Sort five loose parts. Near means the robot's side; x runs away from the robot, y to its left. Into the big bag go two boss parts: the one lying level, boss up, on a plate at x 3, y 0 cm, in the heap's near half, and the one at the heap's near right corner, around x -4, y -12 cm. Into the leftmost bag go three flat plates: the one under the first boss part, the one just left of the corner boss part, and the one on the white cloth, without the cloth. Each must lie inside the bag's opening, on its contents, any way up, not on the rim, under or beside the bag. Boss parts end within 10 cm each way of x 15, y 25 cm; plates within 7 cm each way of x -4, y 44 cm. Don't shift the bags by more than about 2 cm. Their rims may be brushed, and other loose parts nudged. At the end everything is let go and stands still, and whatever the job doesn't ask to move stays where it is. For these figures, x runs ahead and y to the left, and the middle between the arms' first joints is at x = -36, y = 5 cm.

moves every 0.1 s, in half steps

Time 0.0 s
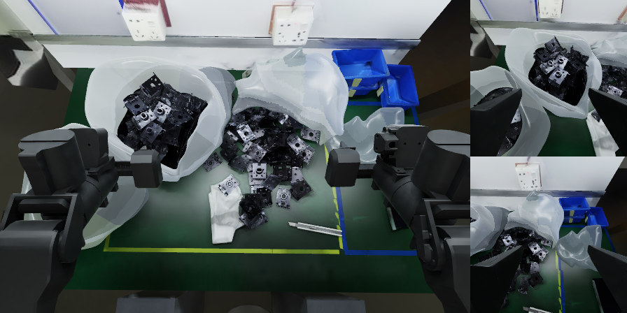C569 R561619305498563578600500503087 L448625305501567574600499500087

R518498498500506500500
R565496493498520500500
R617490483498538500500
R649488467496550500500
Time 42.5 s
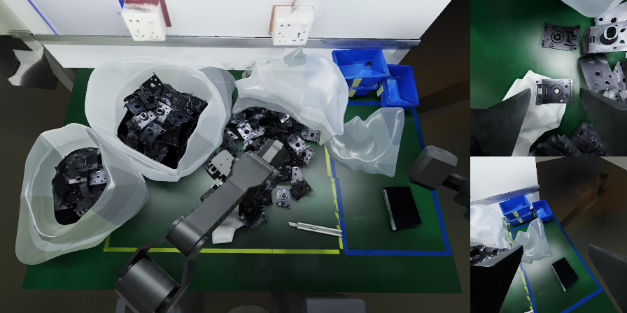C569 R600616294531565569591501459087 L498686304473593525574504567064

L498508500
L498510500
L500510500
L500512500
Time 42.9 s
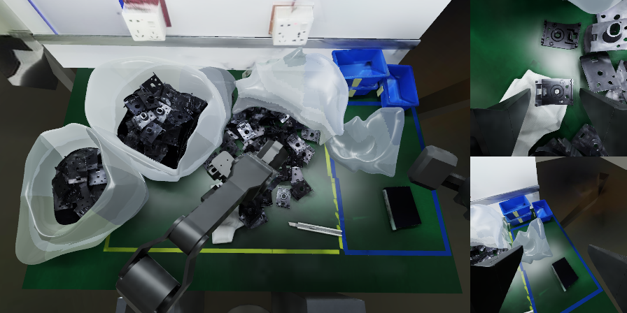C569 R600616294531565569591501459087 L498688304473593525574504567064

L500512500
L500508500
L498508498
L500510500
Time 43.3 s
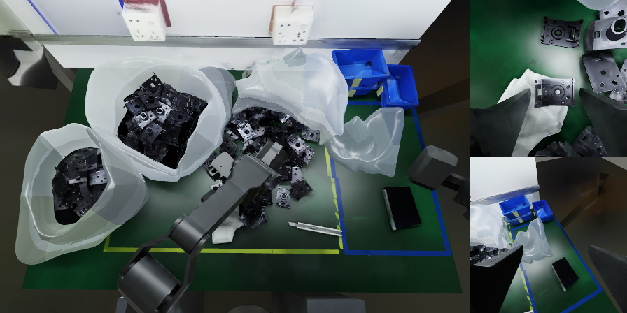C569 R600616294531565569591501459087 L498689304473593525574504567064

L500510500
L500510498
L500510498
L500500500
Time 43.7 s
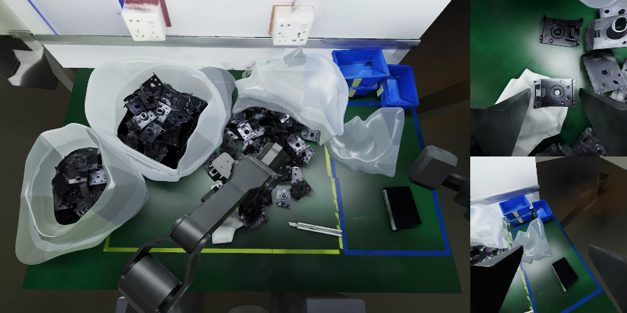C569 R600616294531565569591501459087 L498690304473593525575504567064

L500500500
hold
hold
L500500500
hold
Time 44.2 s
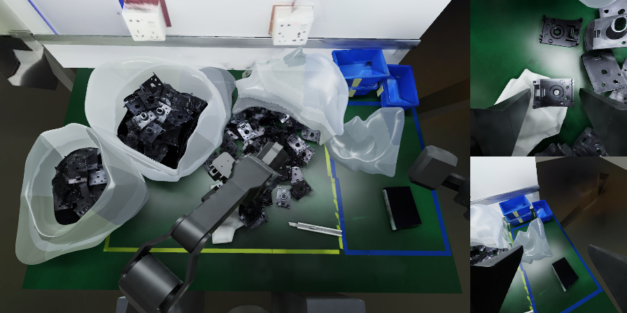C569 R600616294531565569591501459087 L498690304473593525575504567064

L500500500500500500478
L500500498500500500478
L498500498500500500490
L500500500500500500494
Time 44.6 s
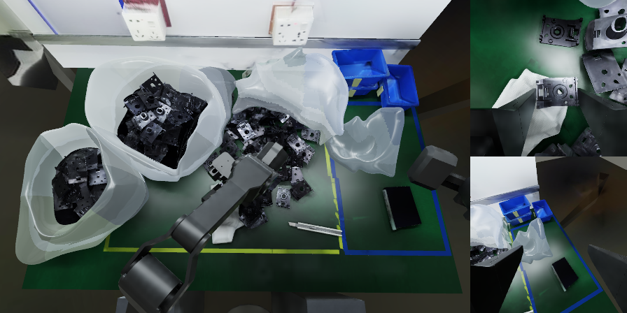C569 R600616294531565569591501459087 L498690304473593525575504567049

L500500500500500500494
L500498500502500500494
L503476494500500500504
L505452491
L508418483500502496500
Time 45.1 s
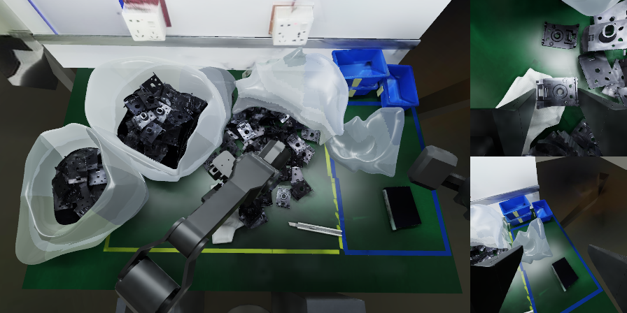C569 R600616294531565569591501459087 L498683303473593525575504566049

L507398475503504492500
L505390472506510481500
L503394470507516471500
L503394470508518463500
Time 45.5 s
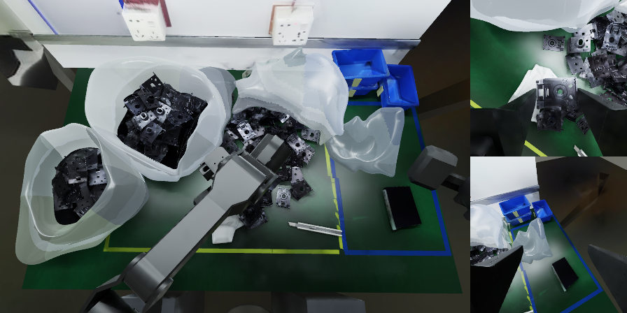C569 R600616294531565569591501459087 L500662297489595530579490561049

L503394470508518463500
L503392470510518465500
L503390470510518465500
L503410474507516471500
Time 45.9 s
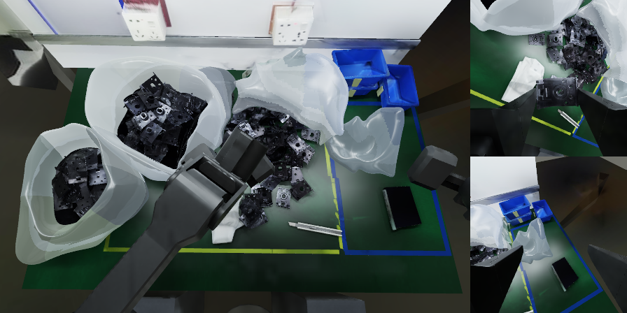C569 R600616294531565569591501459087 L501641292516592535580467550049

L502432480505512476500
L501464490504506486500
L500486496
hold
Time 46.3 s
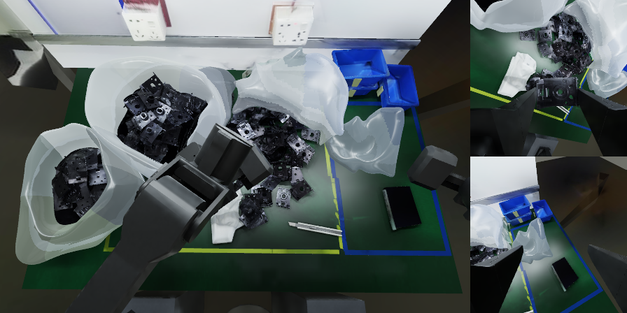C569 R600616294531565569591501459087 L501635290526590536579459546049

hold
hold
L493500505
L470504517500496504500
L442506532499492510500
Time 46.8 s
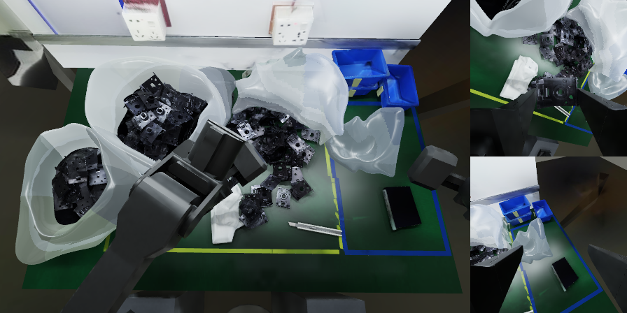C569 R600616294531565569591501459087 L497635292524590536578460548049

L413508542498490514500
L386512547498486516500
L364514543496484516500
L347514535494482517500
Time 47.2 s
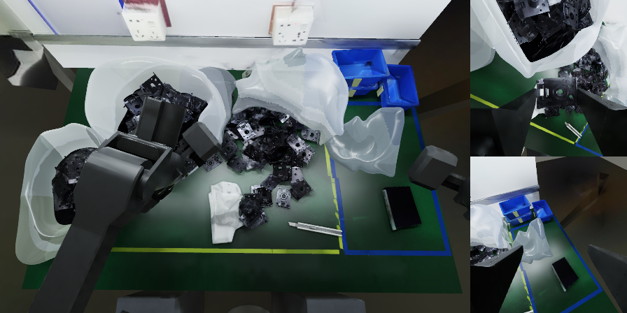C569 R600616294531565569591501459087 L473637301511593536577469557049

L336516521492482517500
L334516507490484517500
L336514491488484515500
L344512476488484513500
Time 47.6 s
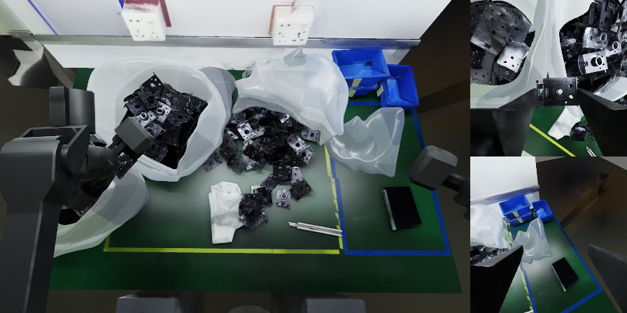C569 R600616294531565569591501459087 L440640301497596529572482567049

L359512464489484511500
L380512460487486507500
L404508461489490505500
L429506468492494503500
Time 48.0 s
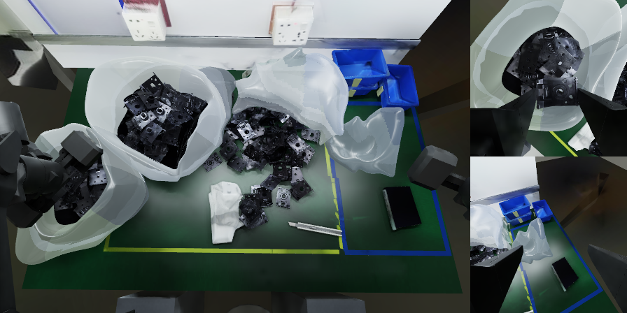C569 R600616294531565569591501459087 L417642293491597522566490574049

L460504479496496502500
L485502490
hold
hold
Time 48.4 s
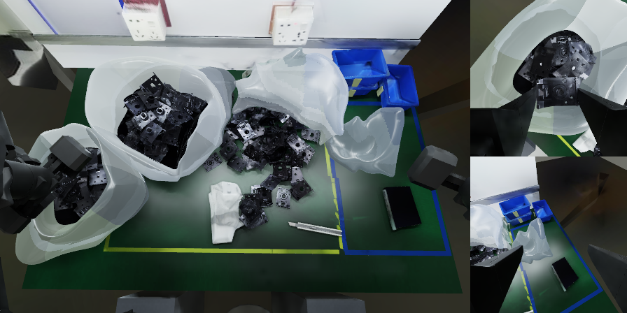C569 R600616294531565569591501459087 L414642291490598520565491575049

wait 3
L500504500
L502508500
L500508500
L498508502
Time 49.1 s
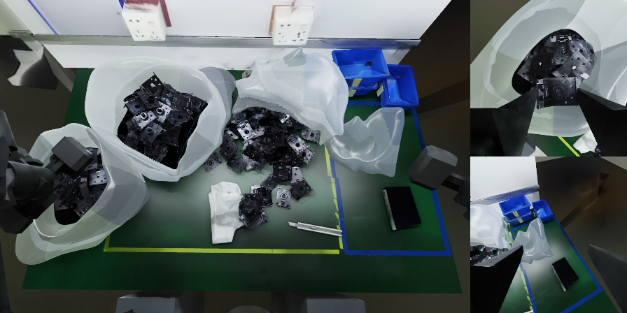C569 R600616294531565569591501459087 L414643291491598520565491575049

L500508502
L500506500
L500508500
L500508500
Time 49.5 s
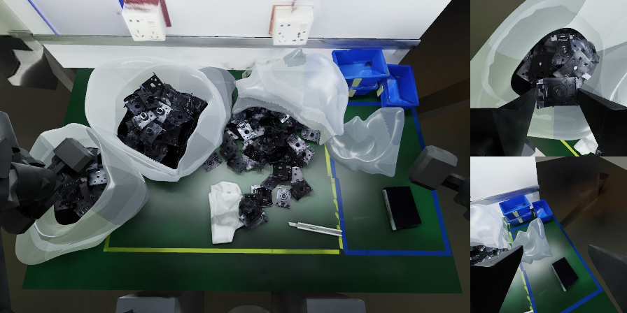C569 R600616294531565569591501459087 L414645291491598520565491575049

L500510500
L500508500
L500508500
L500508500
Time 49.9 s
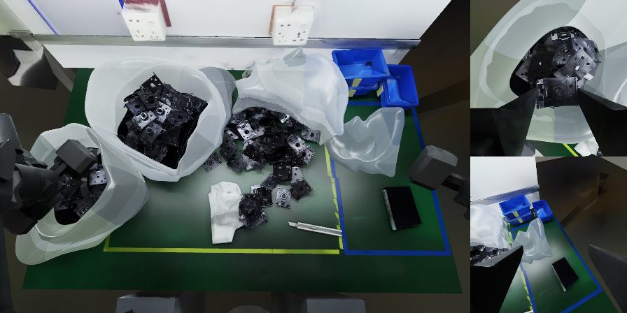C569 R600616294531565569591501459087 L414647291491598520565491575049

L500510500
L498510498
L500506498
L500506500
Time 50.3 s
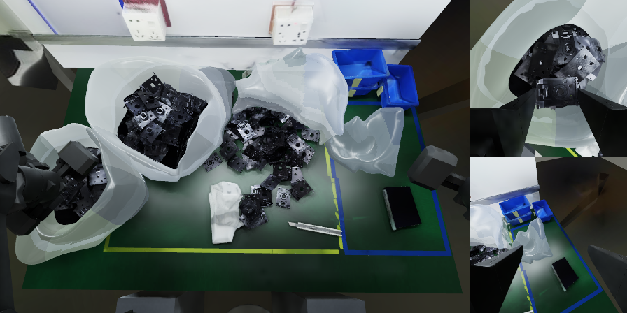C569 R600616294531565569591501459087 L414648291491598520565491575049

L500506500
L500510500
L500510500
L500508500
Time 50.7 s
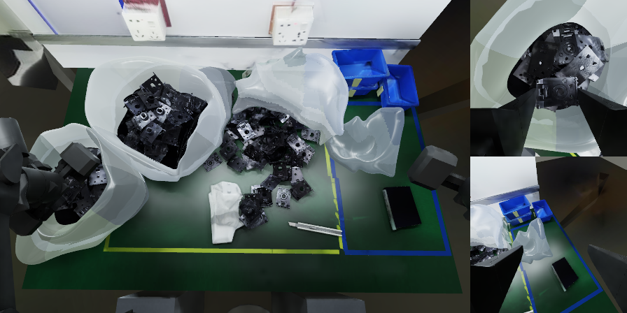C569 R600616294531565569591501459087 L414650291491598520565491575049

L498506500
L498508500
L500510500
L502512498
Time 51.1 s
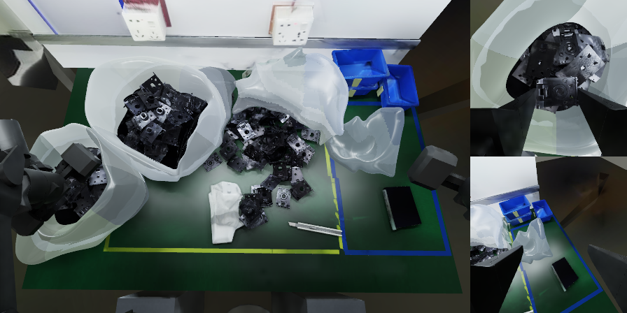C569 R600616294531565569591501459087 L414650291490597521565490575049

L500500500
L500500500
hold
hold
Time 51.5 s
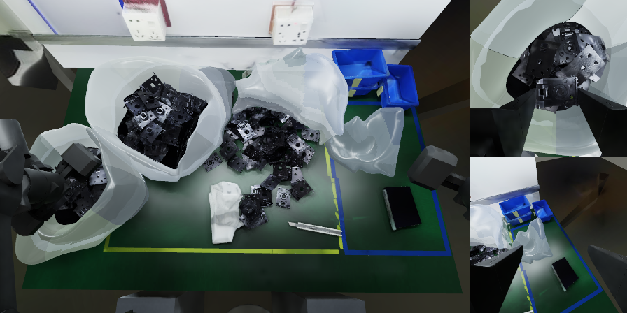C569 R600616294531565569591501459087 L414650291490597521565491575049

L500502500502500500517
L500502500502500500517
L500502500500500500511
hold
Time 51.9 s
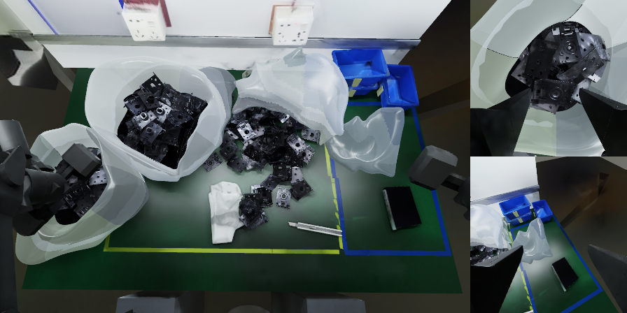C569 R600616294531565569591501459087 L414651291490597521565490575063

hold
hold
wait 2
L500480498
L500460498
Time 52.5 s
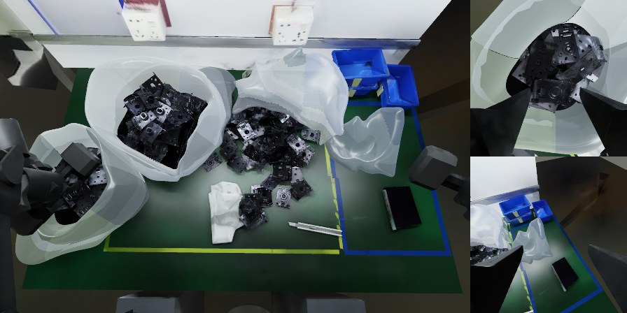C569 R600616294531565569591501459087 L414648291490597521565490575064

L517434494505512505483
L534422488511526509483
L548428483515534512495
L553442480517536512508
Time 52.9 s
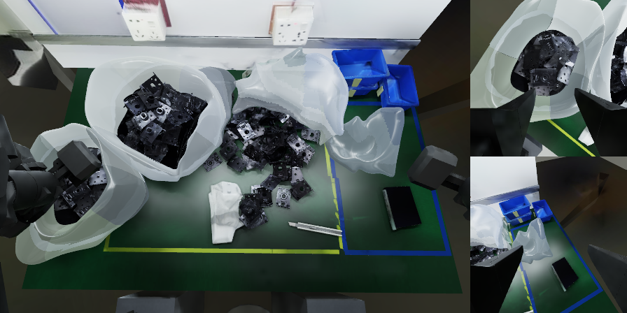C569 R600616294531565569591501459087 L421635289489595530578489562048

L557452478515534512500
L559454477515534512500
L561452477515536512500
L559454477515534510500
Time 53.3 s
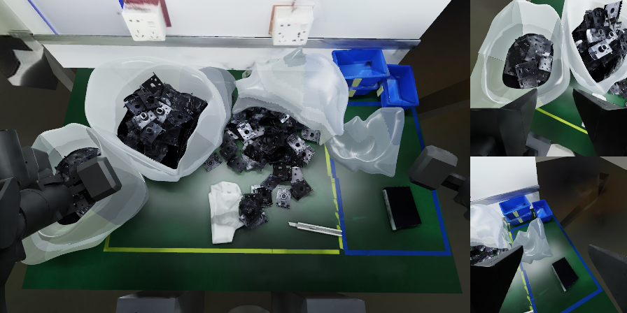C569 R600616294531565569591501459087 L433625284491590543591490540047

L548462481513528510500
L536472486509520507500
L517486494506510503500
L504496496
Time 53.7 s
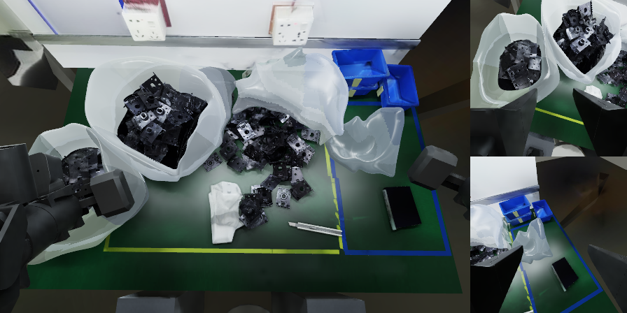C569 R600616294531565569591501459087 L439621282493587549596492528047

hold
hold
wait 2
L505502509498504502500
L519506528498512504500
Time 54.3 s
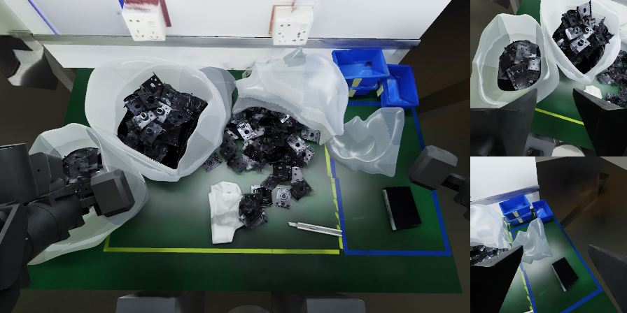C569 R600616294531565569591501459087 L440621283494587549596492526047

L542514557495522505500
L571526581493534509500
L600540596493544511500
L633556602492552513500
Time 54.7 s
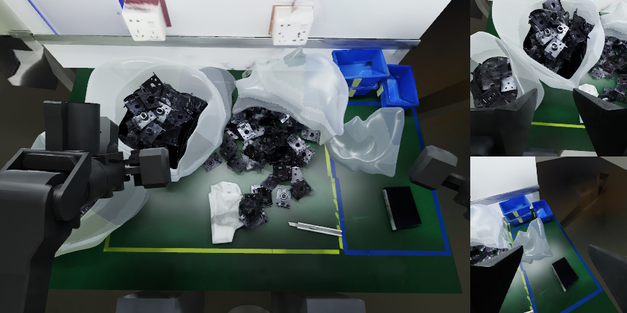C569 R600616294531565569591501459087 L456627300501589545600499501047

L666570596494558515500
L696584579494560517500
L715600553496562518500
L725612522498562520500
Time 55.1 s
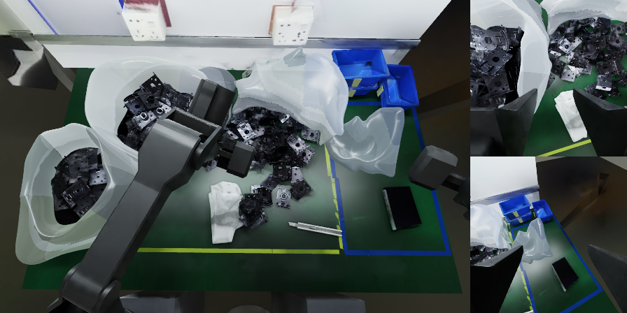C569 R600616294531565569591501459087 L495646313508592539591509459047

L723616490498560518500
L708614464498556516500
L679608448500550514500
L646596440503540512500
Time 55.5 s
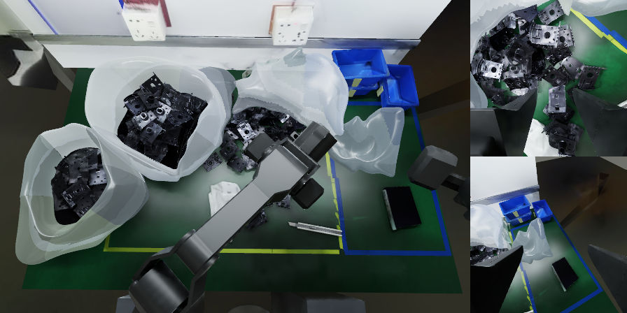C569 R600616294531565569591501459087 L534669306512593534567517428047

L607574446503530510500
L562542465501518506500
L524518487500506502500
L502504500
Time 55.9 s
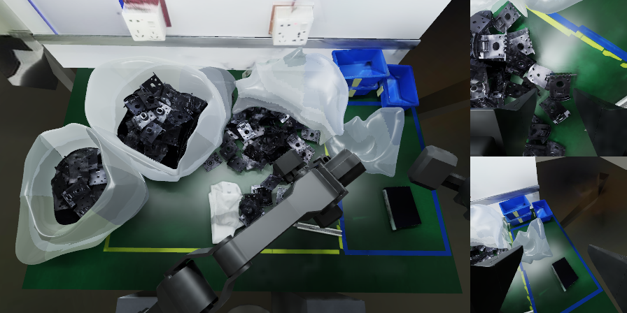C569 R600616294531565569591501459087 L545677300513593533558520421047

hold
hold
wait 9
L506510501
L510522499
